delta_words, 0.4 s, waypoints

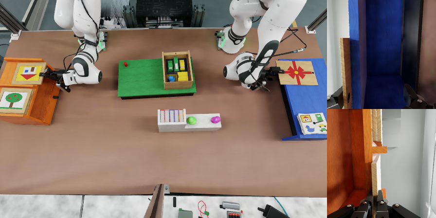R -734 854 505, -100 0 4, 0 -100 0, 9. L 704 919 525, 99 16 -1, -16 99 0, 89. Camera 1049, -1 95 32, 100 1 0

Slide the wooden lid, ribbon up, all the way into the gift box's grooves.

R right 0 close 9 L left 12 up 29 away 4 ccw 1 tipright 4 open 1
